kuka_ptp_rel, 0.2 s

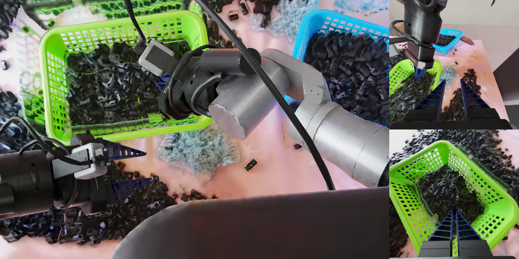R joints -44 -14 58 -55 -49 30 -105, 415 50 69, 34 53 -78, 83 -55 -1, 10. L joints -38 60 -87 -86 5 -30 60, 253 85 155, 12 -88 -46, -99 -14 0, 39. Camera 139 13 1017, 19 -1 -98, -8 -100 0

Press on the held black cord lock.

R: PTP_REL {A1 0.09, A2 -0.03, A3 0.07, A4 -0.21, A5 0.25, A6 -0.02, A7 0.31}
R: GRIP(0.0)
L: GRIP(40.0)
